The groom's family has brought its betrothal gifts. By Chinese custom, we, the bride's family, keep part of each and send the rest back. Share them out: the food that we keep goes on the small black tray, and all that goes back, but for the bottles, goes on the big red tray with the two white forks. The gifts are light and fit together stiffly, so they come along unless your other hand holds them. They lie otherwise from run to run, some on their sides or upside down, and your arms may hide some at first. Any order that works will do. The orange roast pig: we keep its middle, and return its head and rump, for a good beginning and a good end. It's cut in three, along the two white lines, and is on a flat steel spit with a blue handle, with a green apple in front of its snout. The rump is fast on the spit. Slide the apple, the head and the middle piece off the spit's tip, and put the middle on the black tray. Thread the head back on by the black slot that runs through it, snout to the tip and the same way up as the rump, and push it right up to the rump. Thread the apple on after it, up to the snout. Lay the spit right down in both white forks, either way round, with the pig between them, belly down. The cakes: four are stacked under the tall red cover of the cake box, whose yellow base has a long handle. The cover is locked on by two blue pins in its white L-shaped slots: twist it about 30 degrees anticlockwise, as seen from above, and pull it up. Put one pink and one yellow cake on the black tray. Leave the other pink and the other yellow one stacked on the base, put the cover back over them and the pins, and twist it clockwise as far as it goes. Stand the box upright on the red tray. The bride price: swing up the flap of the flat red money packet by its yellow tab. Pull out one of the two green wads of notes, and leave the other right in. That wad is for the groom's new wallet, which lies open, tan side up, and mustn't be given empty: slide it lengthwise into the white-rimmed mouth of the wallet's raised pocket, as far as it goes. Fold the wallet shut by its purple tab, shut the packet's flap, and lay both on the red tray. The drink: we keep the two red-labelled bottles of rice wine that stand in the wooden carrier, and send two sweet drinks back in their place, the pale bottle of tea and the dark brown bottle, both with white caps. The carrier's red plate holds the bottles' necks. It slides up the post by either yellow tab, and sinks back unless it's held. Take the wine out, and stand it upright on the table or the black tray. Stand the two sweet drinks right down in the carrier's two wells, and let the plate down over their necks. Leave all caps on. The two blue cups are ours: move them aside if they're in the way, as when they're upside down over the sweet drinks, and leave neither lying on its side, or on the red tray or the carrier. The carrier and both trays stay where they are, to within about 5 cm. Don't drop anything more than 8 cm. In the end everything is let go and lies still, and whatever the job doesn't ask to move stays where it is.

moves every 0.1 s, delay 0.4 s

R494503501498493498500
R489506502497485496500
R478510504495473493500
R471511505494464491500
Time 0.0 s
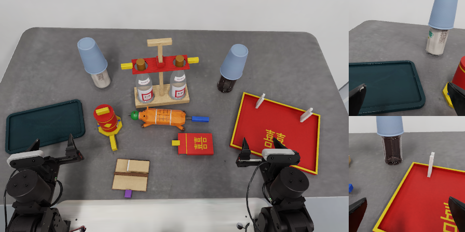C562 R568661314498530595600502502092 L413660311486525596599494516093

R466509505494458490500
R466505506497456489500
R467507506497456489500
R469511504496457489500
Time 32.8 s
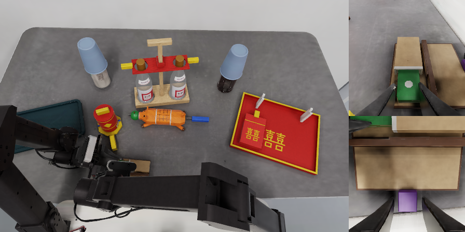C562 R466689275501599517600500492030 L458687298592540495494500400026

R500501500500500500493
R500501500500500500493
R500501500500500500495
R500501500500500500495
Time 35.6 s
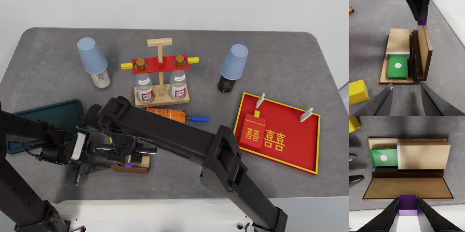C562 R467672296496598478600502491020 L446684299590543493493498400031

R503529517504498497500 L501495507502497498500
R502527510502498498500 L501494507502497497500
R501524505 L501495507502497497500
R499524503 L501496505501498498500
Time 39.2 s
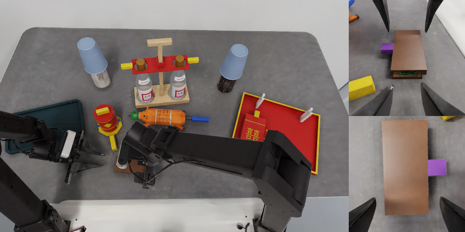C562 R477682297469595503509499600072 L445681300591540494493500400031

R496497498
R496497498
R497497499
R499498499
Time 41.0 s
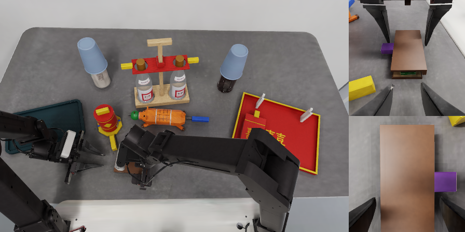C562 R473688298466594502508500600072 L445681300591540494493500400031

R500503499
R500503499
R500502499
hold
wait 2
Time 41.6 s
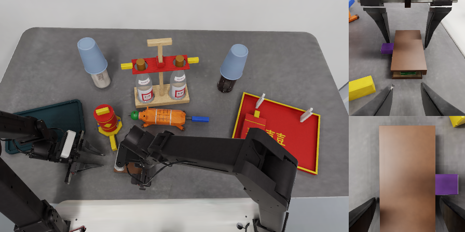C562 R473689297466594502508501600072 L445681300591540494493500400031

R500500500501500500460
R500500500501500500460
R501500501500500500460
R501500501500500500460
R501500500500500500460
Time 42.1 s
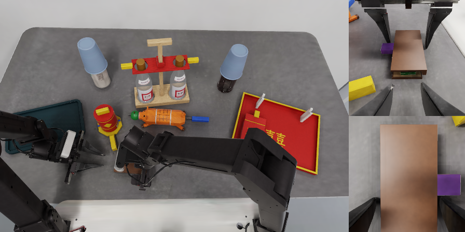C562 R473689297466594502508501600059 L445681300591540494493500400031

R501500500500500500460
R502493498499503499490 L500498500494501506500
R504485495498507499490 L501497500489503511500
R513481486494521498490 L500496501480505521500
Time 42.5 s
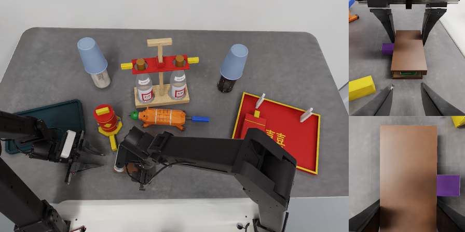C562 R473689297466594502508500600053 L445681300591540494493500400031

R518480480491534498490 L499495500474505527500
R528484480488542497490 L499494500474501533500
R533487485487544496490 L498494499476497536500
R536489491488545496490 L498494501482492538500
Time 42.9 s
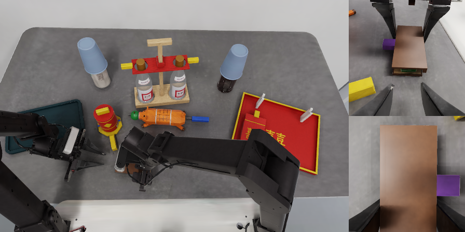C562 R475686295468595503518503598053 L445680300586550485490488401031

R538490494489545496490 L497494503486488539500
R540492498490546496490 L498494505492485539500
R540492500491546497490 L498495507497482539500
R540493502491545497490 L499495509503479537505
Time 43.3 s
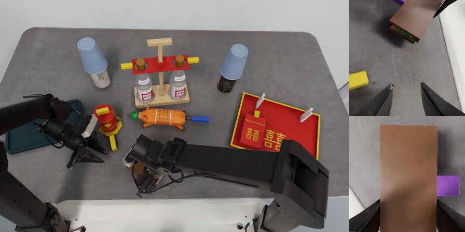C562 R487681288475597503564514575053 L446677300559574467501458409031

R540494502491545496490 L499495512509476535505
R540495503491545496490 L501497515515473530505
R540495502492545496490 L502499518521471526500
R541495503492545496490 L503502518525469522500
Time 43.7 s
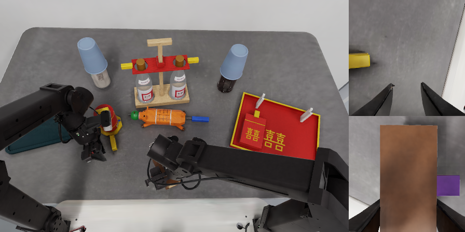C562 R502678287482598503595517528053 L447674301525592468537461416033

R541495503492545496490 L503503519528468519500
R542496504492544495490 L504505519532467512500
R541497504492544495490 L504505519535466507500
R541497504493544495490 L505504520538465500506
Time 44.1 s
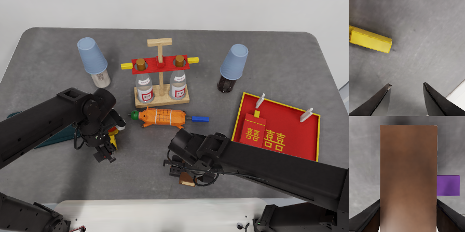C562 R516677289488599501595512471053 L447674303496599490569496428037

R542497504493544494490 L505504521540465496506
R542497505492544494490 L505503520542466489500
R542498505492544494490 L506502519543467484500
R541498505493544494490 L507500519542469479500
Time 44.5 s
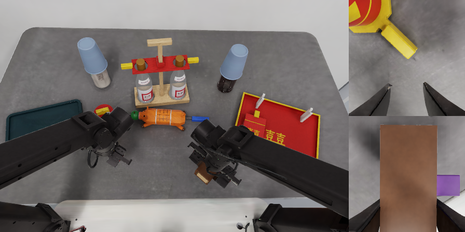C562 R531676292492600497565503424053 L448677306480596522589527463039

R540498504493543493490 L507499519541471476500
R540498505492543493490 L507497517529480482500
R540498506492543493490 L506497514518488489500
R540498508493543493490 L505496511510495495500
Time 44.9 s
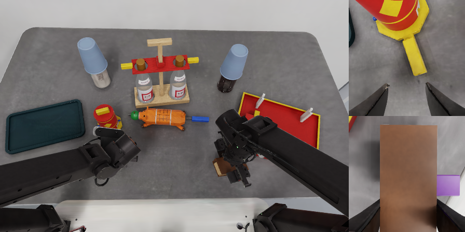C562 R546676295495600492514492401053 L448682308477580555597521510042

R540498507492543492490 L502497508506497498500
R540498508492543491490 L502495508505498499500
R540498508491543491490 L501495507505498499500
R539499508491543491490 L501494507505498499500
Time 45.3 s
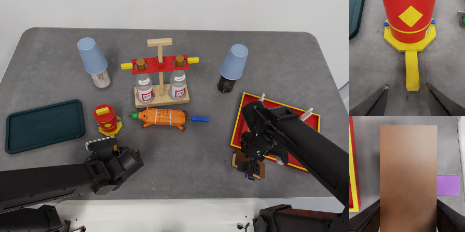C562 R560676299496599485459485410053 L450683311478570568596503529042

R538500508491543491490 L501494507505498500500
R536500509490543491490 L500494506505499500500
R535500510489543491490 L500493506505499500500
R534501512489543491490 L501495505503499499500
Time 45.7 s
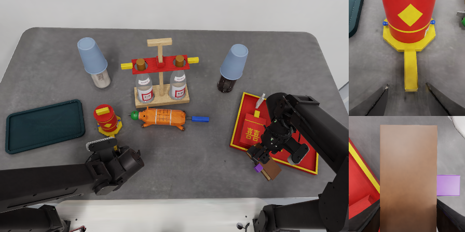C562 R574677305495598480417484446053 L450683311478570568596502529042

R532502512489543491490 L500497503
R528504515490534493490 L501498502
R525505517492525496490 L501498501
R517506517494513498490
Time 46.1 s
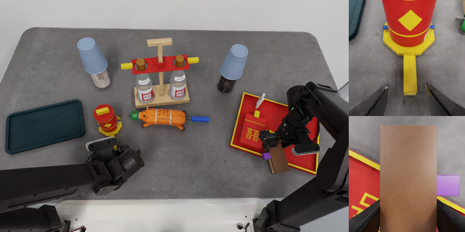C562 R588678312492596474400491498053 L450683312477568570595501531042

R510506516495506500490
R502504510496501501490
R498502505496500501490
R496499500497500501490
